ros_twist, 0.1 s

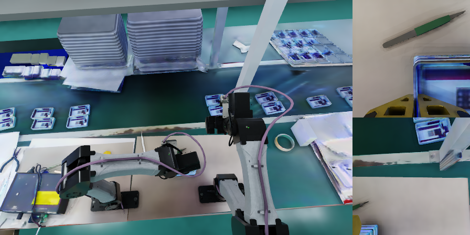R 208 -234 247, 57 0 -82, 1 -100 0, 94. L 114 -19 98, 40 1 -91, 0 -100 -1, 2. Camera -152 -45 878, 54 -1 -84, -6 -100 -3

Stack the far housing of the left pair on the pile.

right_twist: {linear: {x: 0.000, y: 0.000, z: 0.000}, angular: {x: 0.00, y: 0.00, z: 0.00}}
right_gripper: {position: 0.094}
left_twist: {linear: {x: -0.001, y: 0.000, z: 0.014}, angular: {x: 0.00, y: 0.00, z: 0.00}}
left_gripper: {position: 0.034}
